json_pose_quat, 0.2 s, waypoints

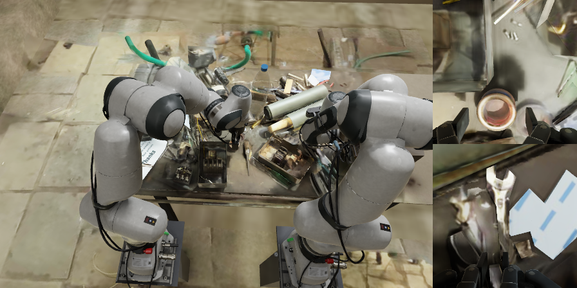R 464 -412 36, 6 -12 -99, 15 -98 13, 22. L 447 -18 38, -2 2 -100, 100 0 -2, 72. Camera -197 24 1115, 50 3 -86, 5 -100 -1
{"right": {"position": [0.464, -0.412, 0.036], "rotation": [0.063, 0.995, 0.079, 0.027], "gripper": 0.022}, "left": {"position": [0.447, -0.018, 0.038], "rotation": [0.014, -0.706, -0.708, -0.003], "gripper": 0.072}}

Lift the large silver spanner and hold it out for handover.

{"right": {"position": [0.466, -0.424, 0.026], "rotation": [0.071, 0.994, 0.084, 0.025]}, "left": {"position": [0.445, -0.018, 0.028], "rotation": [0.001, -0.710, -0.704, -0.001], "gripper": 0.071}}
